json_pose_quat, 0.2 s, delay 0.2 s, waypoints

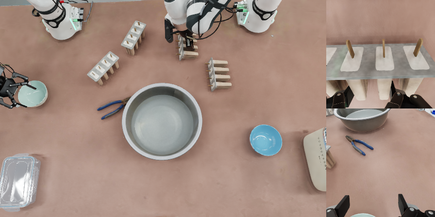R 457 -559 145, 22 69 -69, 94 -34 -4, 84. L 136 167 33, -2 29 -96, -100 -1 2, 61. Camera 830 29 1042, -32 -2 -95, 2 100 -3
{"right": {"position": [0.457, -0.559, 0.145], "rotation": [0.241, -0.756, -0.523, -0.312], "gripper": 0.084}, "left": {"position": [0.136, 0.167, 0.033], "rotation": [0.099, -0.700, 0.698, 0.111], "gripper": 0.061}}

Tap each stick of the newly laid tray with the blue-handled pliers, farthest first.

{"right": {"position": [0.479, -0.429, 0.125], "rotation": [0.275, -0.653, -0.666, -0.232]}, "left": {"position": [0.136, 0.182, 0.032], "rotation": [0.010, -0.710, 0.703, 0.017], "gripper": 0.021}}
